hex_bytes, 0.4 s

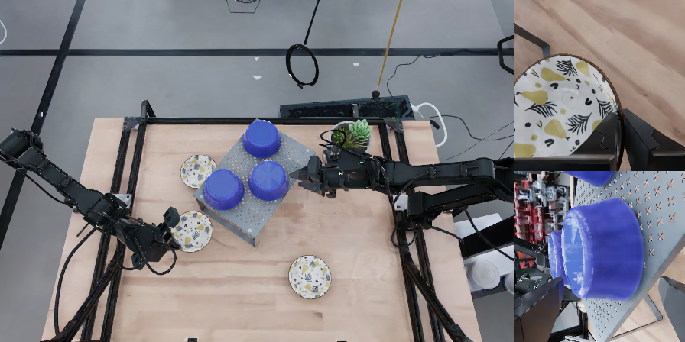R 100 851 365, -88 44 17, 44 90 -2, 66. L -236 932 202, 63 76 -13, -62 40 -67, 4. Camera 1033, -1 91 42, 100 1 0

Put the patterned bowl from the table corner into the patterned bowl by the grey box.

7827C54E98027C22A42F36F36F93697517B88A3FFF
